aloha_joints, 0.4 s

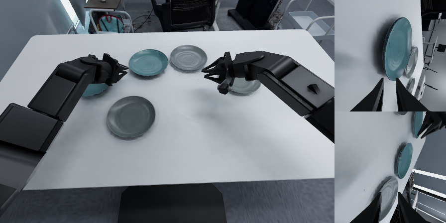R joints -39 35 47 -84 59 29 -38, 625 -118 107, 35 76 -54, 23 49 84, 25. L joints 31 -29 -27 79 109 39 -29, 677 202 73, 62 -52 -59, 44 -39 81, 18. Torso joints 74. Base. Camera 219 27 518, 50 0 -86, 0 -100 0
[0.539, -0.498, -0.473, 1.378, 1.911, 0.683, -0.513, 0.18, -0.686, 0.613, 0.828, -1.470, 1.035, 0.513, -0.662, 0.25, 0.074, 0.000, 0.000, 0.000]

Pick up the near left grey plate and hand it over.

[0.388, -0.586, -0.407, 1.577, 1.963, 0.710, -0.499, 0.19, -0.686, 0.613, 0.828, -1.470, 1.035, 0.513, -0.662, 0.25, 0.074, 0.000, 0.000, 0.001]
